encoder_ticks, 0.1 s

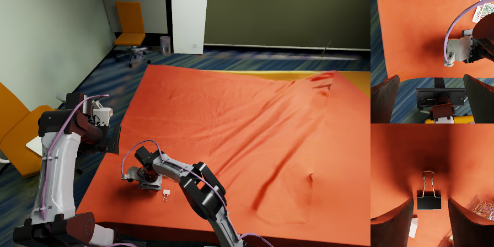R joints 51 124 95 -48 -12 -44, 268 121 18, -2 30 -95, 99 11 1, 46. L joints 12 85 110 -88 6 10, 270 276 299, 46 -1 -89, 0 -100 1, 87. Camera -80 -40 823, 70 4 -72, 6 -100 1
2629,3464,3129,1506,1912,1549,46,2185,3015,3294,1049,2113,2165,87

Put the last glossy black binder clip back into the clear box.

2629,3470,3129,1506,1903,1549,47,2185,3015,3294,1049,2113,2165,87
